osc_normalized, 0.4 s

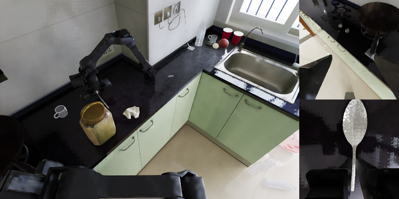R 321 -234 14, -4 -2 -100, -78 -63 4, 5. L 345 380 280, 75 -2 -67, -2 -100 0, 86. Camera 23 465 792, -1 -65 -76, -100 3 -1

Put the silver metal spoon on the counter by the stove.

[0.010, 0.003, 0.190, 0.000, 0.000, -0.010, 1.00, 0.000, 0.000, 0.000, 0.000, 0.000, 0.000, -1.00]
